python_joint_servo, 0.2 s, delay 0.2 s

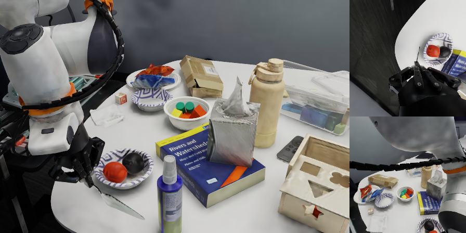R joints -22 21 -26 -130 33 141 -49, 356 -365 90, 8 17 -98, 42 89 18, 2. Camera 689 -820 577, -24 82 -52, 96 28 0
arm.servo_j([-0.380, 0.375, -0.455, -2.264, 0.569, 2.461, -0.849])
arm.gripper.move(0.002)

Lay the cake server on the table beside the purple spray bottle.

arm.servo_j([-0.422, 0.445, -0.426, -2.192, 0.614, 2.434, -0.896])
arm.gripper.move(0.000)
